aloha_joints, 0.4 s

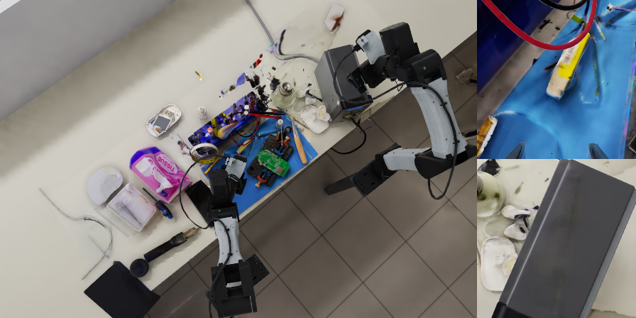R joints -12 78 98 -85 -6 -12, 278 -350 297, 44 2 -90, 3 -100 -1, 98. L joints -28 88 36 7 18 21, 307 85 63, 45 -59 -66, -83 -56 -6, 31. Camera 141 195 1373, 13 -10 -99, -61 -79 0
[-0.493, 1.534, 0.635, 0.123, 0.317, 0.373, 0.31, -0.207, 1.370, 1.716, -1.475, -0.109, -0.209, 1.00]

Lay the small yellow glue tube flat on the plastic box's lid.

[-0.537, 1.668, 0.672, 0.236, 0.296, 0.352, 0.32, -0.207, 1.370, 1.716, -1.475, -0.109, -0.209, 1.00]
